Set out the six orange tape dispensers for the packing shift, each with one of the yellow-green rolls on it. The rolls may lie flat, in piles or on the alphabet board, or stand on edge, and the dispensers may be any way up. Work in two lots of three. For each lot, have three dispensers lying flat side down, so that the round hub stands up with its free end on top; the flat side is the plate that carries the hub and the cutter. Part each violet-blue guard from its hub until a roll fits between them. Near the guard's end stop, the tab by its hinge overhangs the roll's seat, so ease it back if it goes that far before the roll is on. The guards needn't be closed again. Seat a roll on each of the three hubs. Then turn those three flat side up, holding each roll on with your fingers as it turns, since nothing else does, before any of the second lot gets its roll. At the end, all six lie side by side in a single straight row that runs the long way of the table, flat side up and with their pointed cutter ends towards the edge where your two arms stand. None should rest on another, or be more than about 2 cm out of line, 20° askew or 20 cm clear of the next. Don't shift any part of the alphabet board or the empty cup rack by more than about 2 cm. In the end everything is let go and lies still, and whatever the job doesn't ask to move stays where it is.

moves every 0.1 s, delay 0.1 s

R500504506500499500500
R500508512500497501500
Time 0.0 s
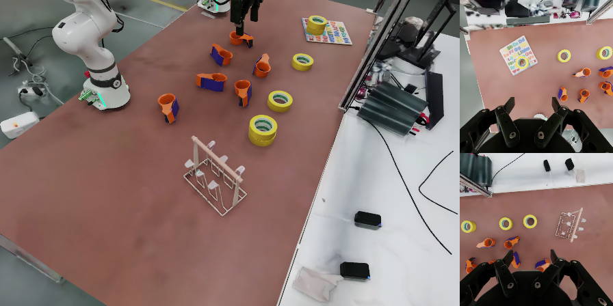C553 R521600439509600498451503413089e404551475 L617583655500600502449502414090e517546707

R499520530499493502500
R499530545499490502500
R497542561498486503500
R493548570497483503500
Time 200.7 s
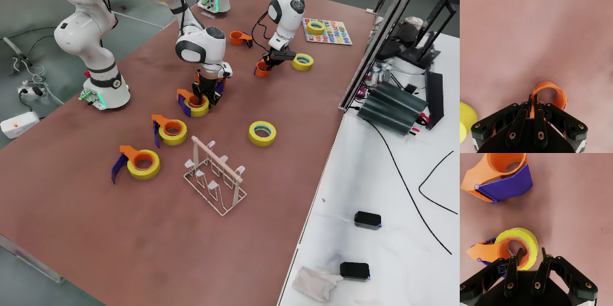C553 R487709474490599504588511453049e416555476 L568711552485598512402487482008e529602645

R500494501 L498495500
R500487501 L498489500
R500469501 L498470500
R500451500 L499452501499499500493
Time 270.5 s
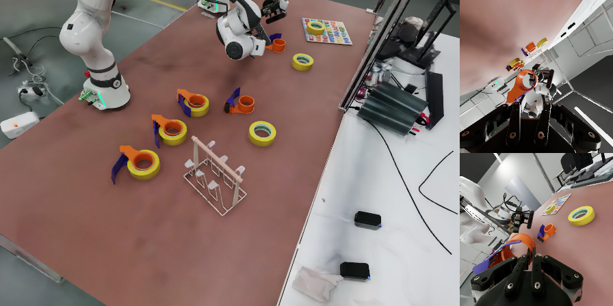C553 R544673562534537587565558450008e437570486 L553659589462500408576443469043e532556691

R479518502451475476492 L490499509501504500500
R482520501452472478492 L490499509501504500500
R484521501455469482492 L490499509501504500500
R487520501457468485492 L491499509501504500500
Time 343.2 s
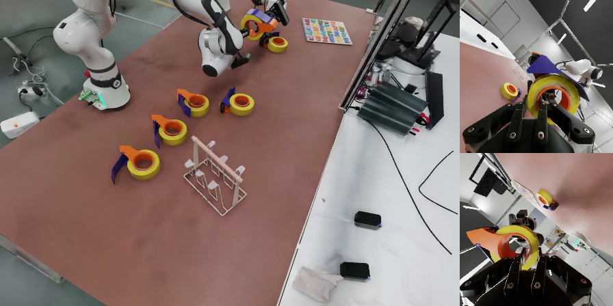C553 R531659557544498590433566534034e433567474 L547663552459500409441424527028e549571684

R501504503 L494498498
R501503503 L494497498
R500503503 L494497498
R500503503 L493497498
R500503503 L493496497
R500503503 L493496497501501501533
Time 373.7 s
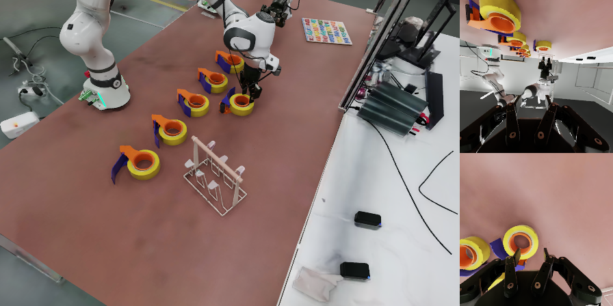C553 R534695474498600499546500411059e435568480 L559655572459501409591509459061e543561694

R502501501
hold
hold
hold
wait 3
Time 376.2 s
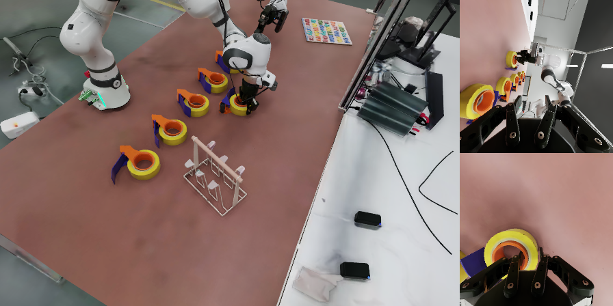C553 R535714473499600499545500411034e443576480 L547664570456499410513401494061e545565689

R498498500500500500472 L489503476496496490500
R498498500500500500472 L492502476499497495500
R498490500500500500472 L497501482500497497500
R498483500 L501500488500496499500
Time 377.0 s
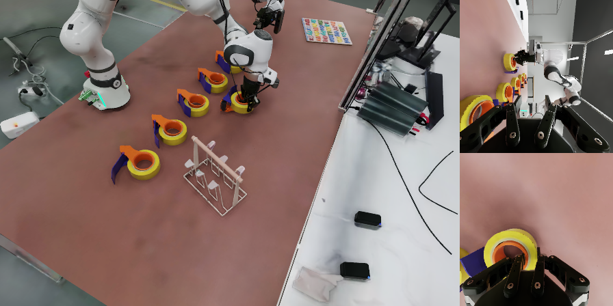C553 R536708474499600500543500410028e441574479 L542665563455500411500400500061e544566685

R486435541522532496490 L503501496500496500500
R480447553529542496490 L503501496500496499500
R474455562536549500490 L503500496499496499500
R474459564539552503490 L503500496500496500500
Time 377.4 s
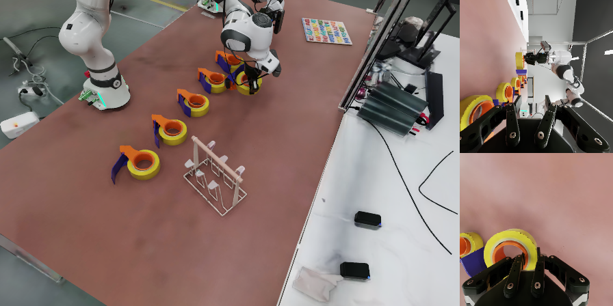C553 R538691487508597523510522403028e433566479 L542665563455500410500400500061e544566685

R474459564541552508490 L503500496500496500500
R475457563543550512490 L503500496500496500500
R476456564545546518490 L503500496500496500500
R477455564548543521490 L503500496500496500500
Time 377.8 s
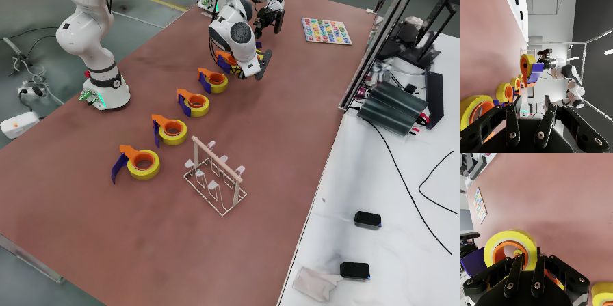C553 R535682508524579557458561433028e426561477 L542665563455500410500400500061e544566685

R478453565550537526490 L503500496500496500500
R479452565553533528490 L501501497500497500500
R480451565555527532490 L499501498
R480452565556522533490
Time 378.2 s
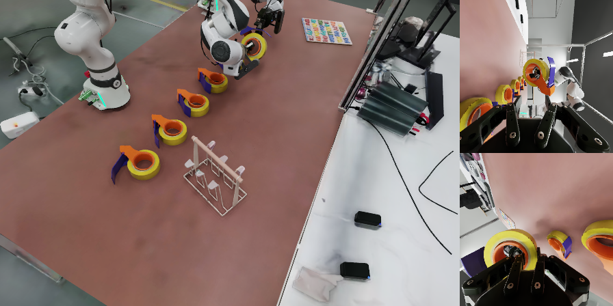C553 R532671529536548580424565495028e423559477 L543665562458500409500400500061e544566685

R482456560553515533490
R485461555550510531490
R489470541539506524490
R493477529530503517490
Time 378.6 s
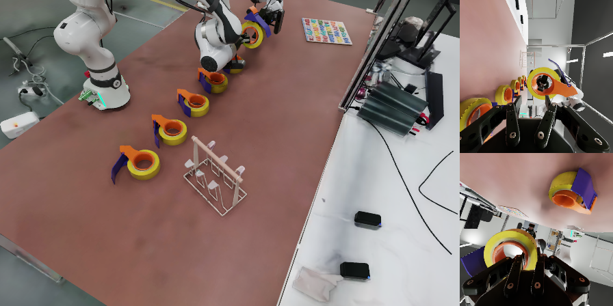C553 R528660548541515590411527536028e425560476 L543665562458500409500400500061e544566685

R495484514518501509490
R496486505511500504490
R497486501506500501490
R498485500504500499490
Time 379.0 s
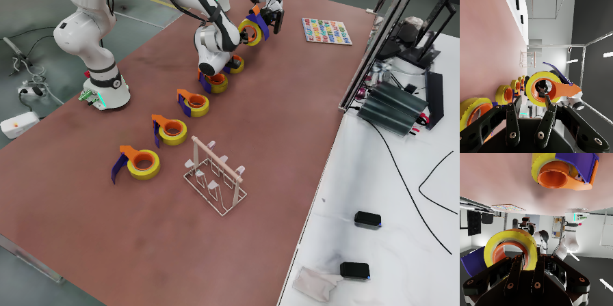C553 R527659553542503591409509541028e428563475 L543665562459500409500400500061e544566685

R497485502503500499490
R496486503503500499490
R496486503503499499490
R496486503503499499490
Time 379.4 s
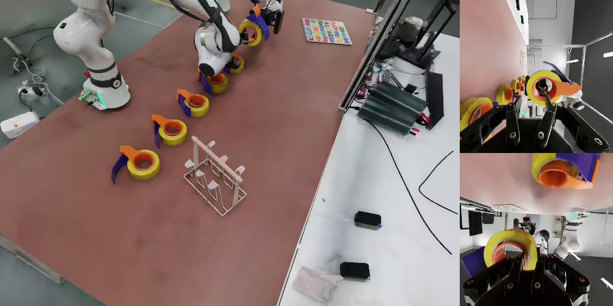C553 R527658553542503591410509542028e428563475 L543665562459500409500400500061e544566685

R496486503503499499490
R496486503503499499490
R496486503503499499490
R496486503503499498490
R496489502
R496492500
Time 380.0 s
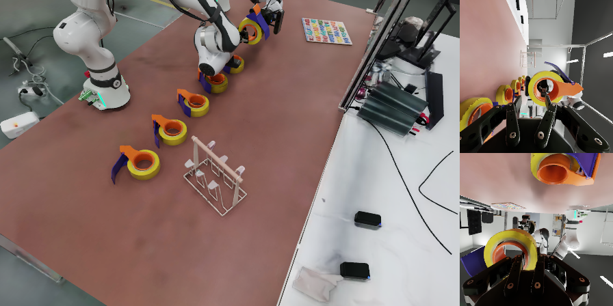C553 R527657554542501591409508541028e428563475 L543665562459500409500400500061e544566685

R497495500
R496495500
R496495501
R496495501
R496495500
R496496500
R497496500
R497497500
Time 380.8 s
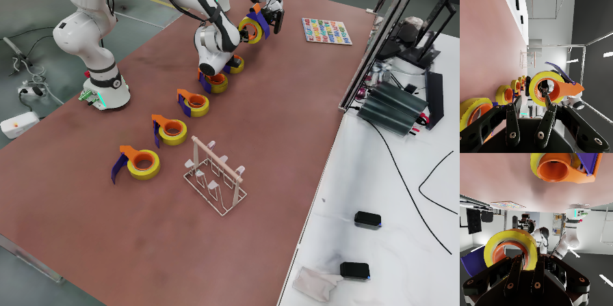C553 R527656554542500591409508541028e428563475 L543665562459500409500400500061e544566685

R496497500
R496497500
R496497500
R497497500 L497501490
R497497500 L494502480498500500500
R497497499 L491503470
R497497499 L490506463497501500500
R497497499 L493509465
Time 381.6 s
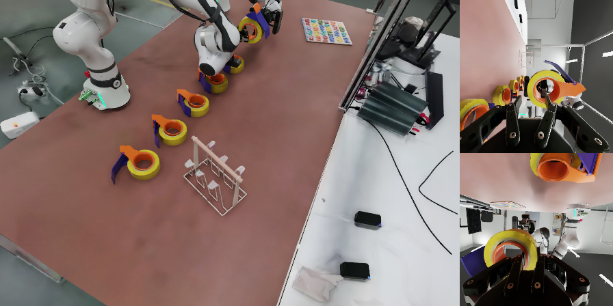C553 R527656554542500591409508541028e428563475 L540664559458499409500400501061e543566683

R497497500 L497511470
R496498500 L501512475
R496498500 L502511478
R496498499 L502510479
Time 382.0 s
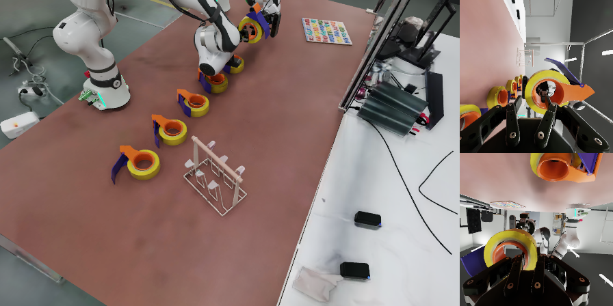C553 R527655554541500591409508541028e428563474 L537664552457497410501400503061e543568679

R497498499 L500509478
R497498499 L501509482
R496498500 L502509485
R496498500 L503509488500498500460
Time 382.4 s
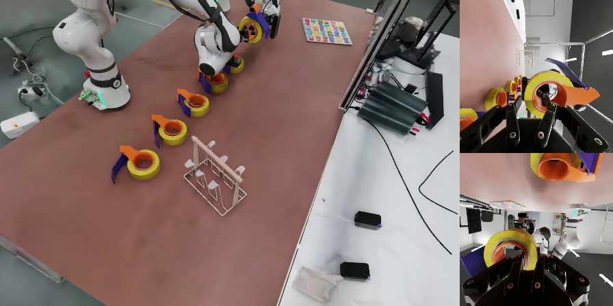C553 R527655554542499591409508541028e428563474 L536664549457497410500400503061e543570678

R496499500 L504509490500498500460
R496499500 L504509490501499500460
R496499499 L504509491501499500460
R496500500 L503506491500500500471
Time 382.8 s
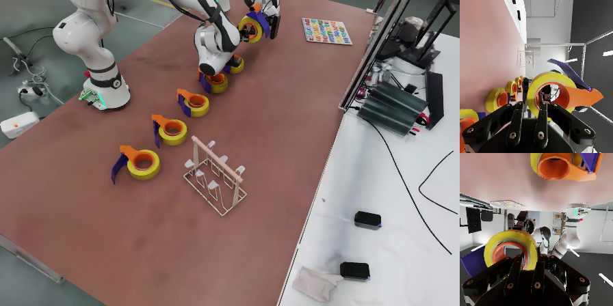C553 R527655554541499591409508541028e428563474 L536665549458498409500400502030e543570677

R497500500 L503506491500500500471
R497500500 L503506491500500500471
R497500500 L503506491
R497500500 L503506491
R496500500 L502506491
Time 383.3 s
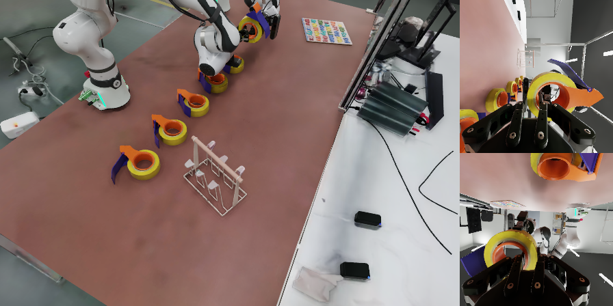C553 R527655553542499591409508542028e428563474 L536665548458498409500400502030e543570677

R496500502 L502505493
R496498504 L502504495
R496497506 L503503498
R497497507 L503502499
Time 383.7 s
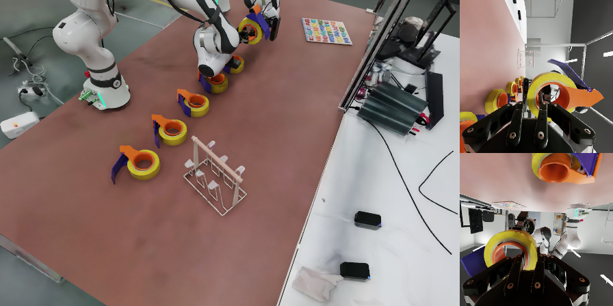C553 R527656552543499590410508542028e428563474 L536666547458498409501400502030e544571677

R496496507 L503502499
R496496507 L503502499
R496496507 L503502499
R496496507 L502502499
R496497507 L502502499
R496497507 L502502499
R496497507 L502503499
R496497508 L502503500
R496498508499499500533 L502503500
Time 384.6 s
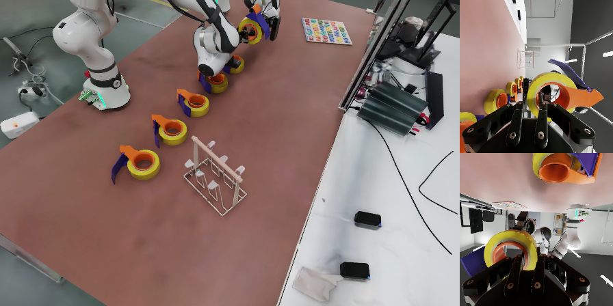C553 R527656552543500590410509543028e427562474 L536665547458498409501400502030e544572677

R497498508499499500533 L503503500
R497498508500499500533 L503504500
R498501505499499501523 L501501500
R500504499499500501509
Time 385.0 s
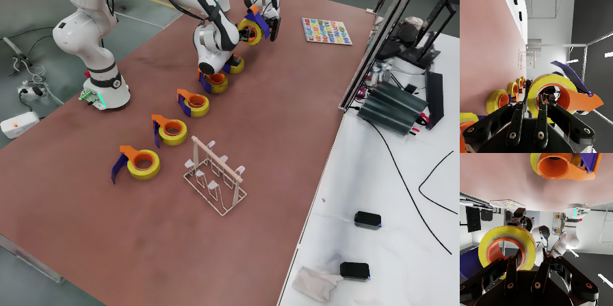C553 R526654554541499591409509541056e427562474 L537667546459499409501400501028e545572676

R501505496 L500498502
R501505496 L500498502
R501505497 L500498502
R501505497 L500498502
R501505497 L500498502
R501505497 L500498502
R501505497 L500498502
R498505490 L500498502
R495505484 L500498502
R487504469 L503497508
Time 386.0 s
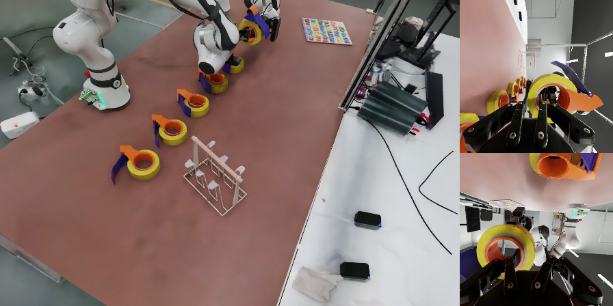C553 R526654554541499591409510541061e427562474 L537667546459499409500400501028e545572676

R479503457 L505496513
R477502456 L506495517
R477502460498499501500 L505496521499500500490
R474502464491499499500 L502498524502501492490
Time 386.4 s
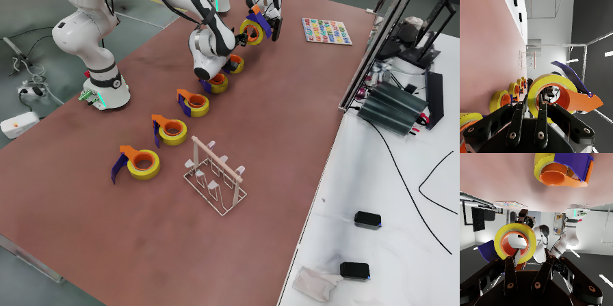C553 R523654543543499590410510543061e423560473 L540668548459499409499400501028e546572678

R471501465484498496500 L499500526504502485490
R461499453473497492500 L499502533509505472490
R453497439463496489500 L500503540514507462490
R446495427456495487500 L502502547517510454490
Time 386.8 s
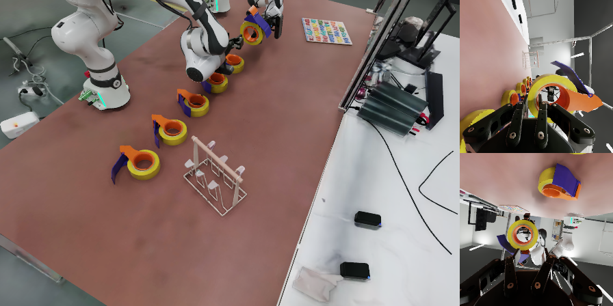C553 R517655532543511590411520540061e413555474 L542671554457509410483401499028e544569680

R442493420453493486500 L502501551518513450490
R440493419452491486500 L502500553519518449490
R440495419453488487500 L502501553519521451490
R441497419454485488500 L503502552518524454490
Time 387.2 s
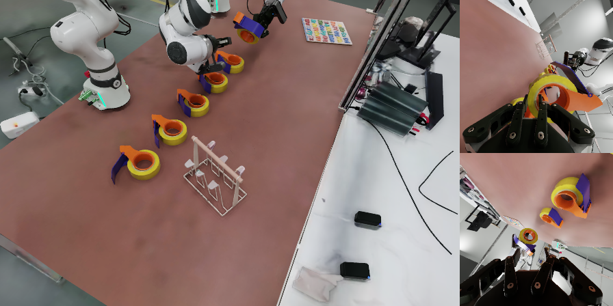C553 R502652509540544580413546518061e389548484 L544676567457547423436424490028e532558685

R443499418454483489500 L505503552518526457490
R445499417455480492500 L506505552519528460490
R447499417456478494500 L508504551521529463490
R448497416457476496500 L508503550522531467490
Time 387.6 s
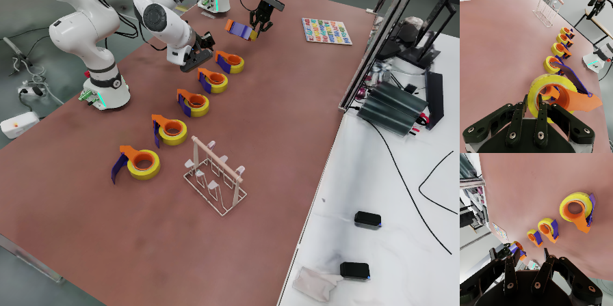C553 R485650485533573559418554479061e370549496 L546681581465578449407463507028e521552688

R448496416458474498500 L509502549522533469490
R447496415459472501500 L508503546522532474490
R447495415460471504500 L506504545522531478490
R451495421464472506500 L504513537518524485490
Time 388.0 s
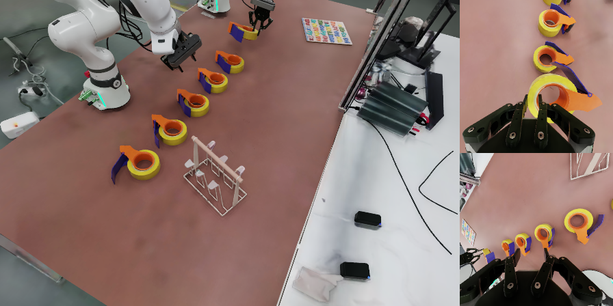C553 R470649460523593530430537439061e362552505 L549686595480596481409489540028e517551689

R455494426468474507500 L503520528515518489490
R466496442475479507500 L502531517509509494490
R475497455481484506500 L500541509505502497490
R484499471488489504500 L500538503502498499490
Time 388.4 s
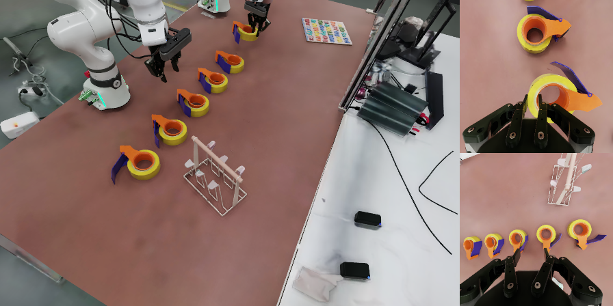C553 R458647442513599506445512417061e359554510 L550693603489599499419492558028e518552687

R491499481492493503500 L502530500501497498490
R494499485495495502500 L502515500501496498490
R495499486495496502500 L503502498500496498490
R495499487496496502500 L504494497500496497490
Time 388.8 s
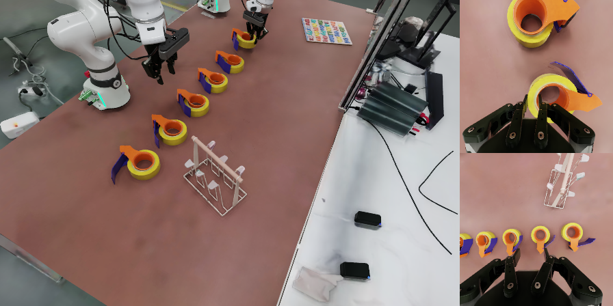C553 R456647439511599502449507415061e359555511 L549704604488599500420490559028e523556682

R495499487496496502500 L504491497500496497490
R495499487496497502500 L504491498500496497490
R496499487496497502500 L503492499500496497490
R496499487496497502500 L503492499500496497490
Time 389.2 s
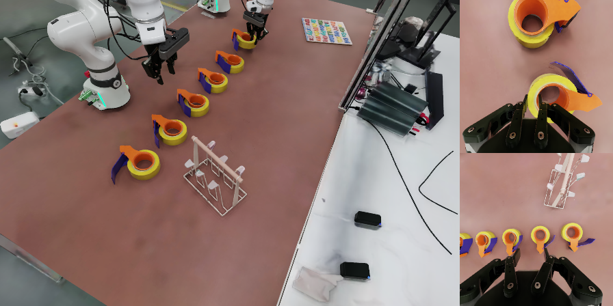C553 R456647439511599502449507414061e359555511 L549704604488599500420490559028e524556681

R496499487496497502500 L503492499500496497490
R496499487496497502500 L503492499500496497490
R496499487496497502500 L503492499500496497490
R497499489497497501500 L502493500500496498490
R498499493 L501493501
R500499496 L500494502
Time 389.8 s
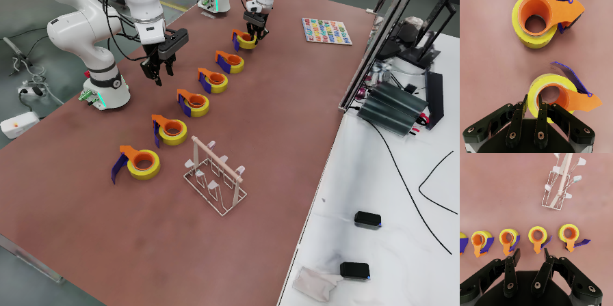C553 R455647437510599499451504413061e359555511 L550703603490599500418492557028e523556681

R500500498 L500496503
R501500498 L500497504
R501500498 L499498504
L499498504
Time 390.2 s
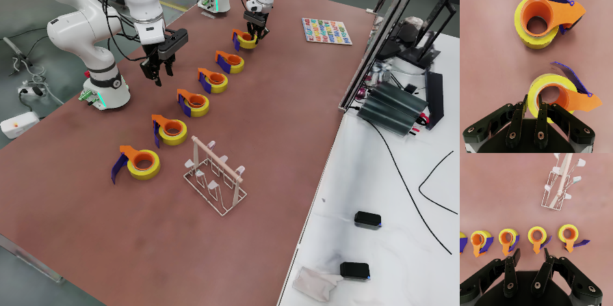C553 R455647436510599499451504413061e359555511 L550702602490600499417492556028e522556681

L498498504
L498498504
L498498504
L498499504
L498499504
L498499504
L498499503
L498499503
L498499503
L499499502
L499499502
L499499502
L499504503501498501490
L499509504501495502490
L500513505501493503490
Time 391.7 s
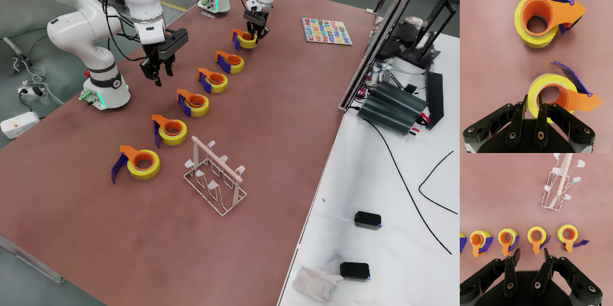C553 R455647436510599498451503413061e359555511 L550702603491600500417492555028e522555682

L500517505501492503490
L499518502500492504490
L499518499500493504490
L498517497499495503490
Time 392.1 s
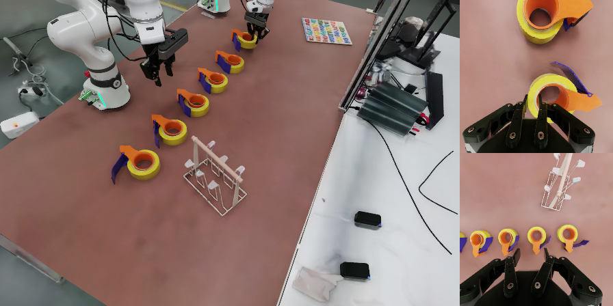C553 R455647436510599498451503413061e359555511 L551705606490599501414491549028e523556681

L498515495499497503490
L498514494498498503490
L498514494498498503490
L499512493498498502490
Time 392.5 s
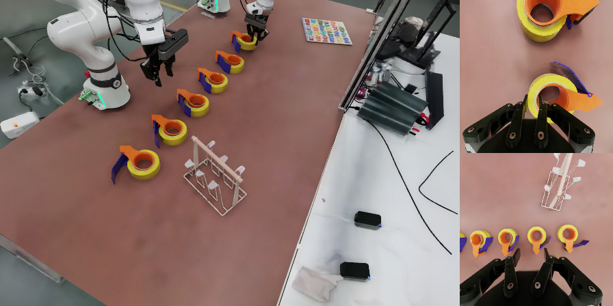C553 R455647436510600498451503413061e359555511 L551707607489599501413490548028e524557680

L499511494498498502490
L499509494499498502523
L499508494499498502523
L498508494499498502523
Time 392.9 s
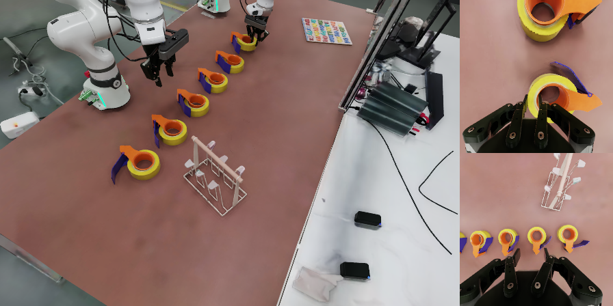C553 R455647436510600498451503413061e359555511 L551708606489599501412490547032e524557680

L498508494499499502514
L498508494499499503500
L498508494499499503500
L498508494499499503500
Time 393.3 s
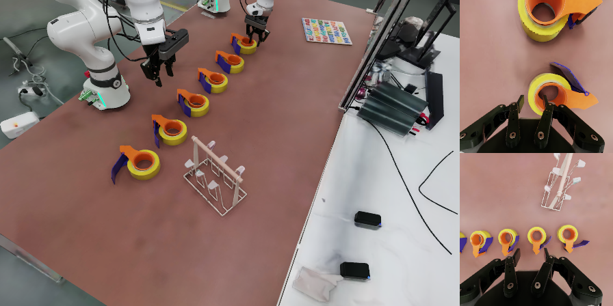C553 R455647436510600498451503413061e359555511 L551708606489599501412490547051e524557680

L498508495499499503500
L498508495499499503500
L498508495
L498508495
L498508495
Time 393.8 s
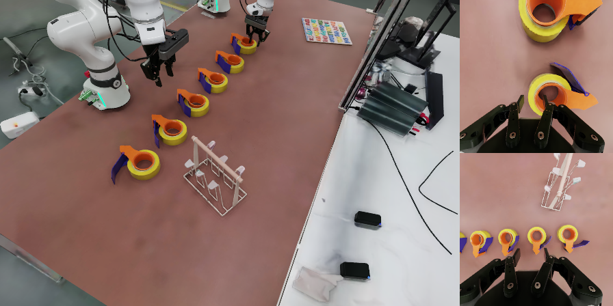C553 R455647436510600498451503413061e359555511 L551708606489599501412490546051e525558680

L499508495
L499506496
L500495497
L500485498
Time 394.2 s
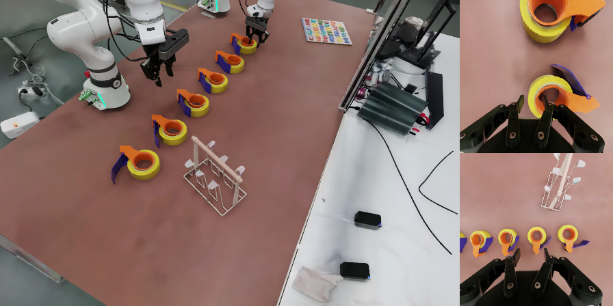C553 R455647436510600498451503413061e359555511 L551710605487599501411488545051e525558679

L500460499
L499437502
L499418506
L499407509
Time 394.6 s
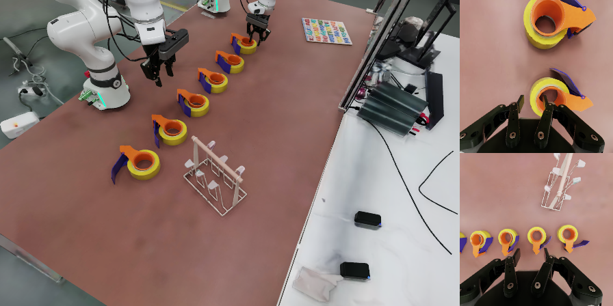C553 R455647436510600498451503413061e359555511 L551702602486599500411488545051e523556681

L499421512
L498441513
L498468512
L498487511
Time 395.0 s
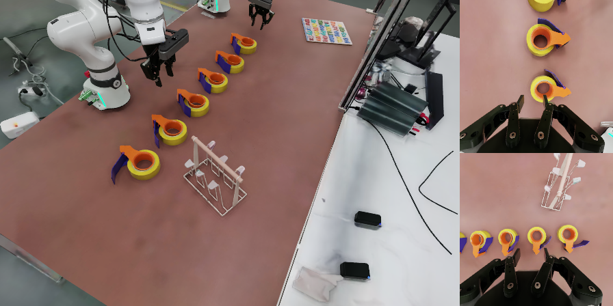C553 R455647436510600498451503413061e359555511 L551679602487599499412489545051e513549692

L499498510
L499501510
L499500509
L499500509
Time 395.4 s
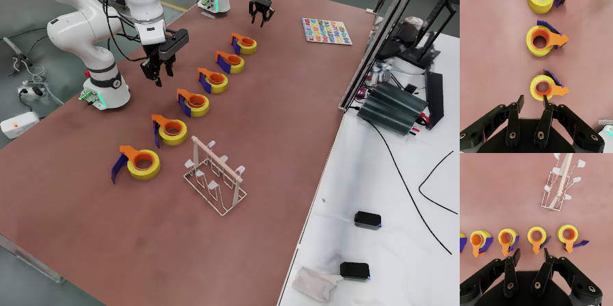C553 R455647436510600499451503413061e359555511 L551677603487599499412489545051e512548693

L499500508
L499500508
L499500508
L499500508
L499499508
L500499507
L500498506
L499498505
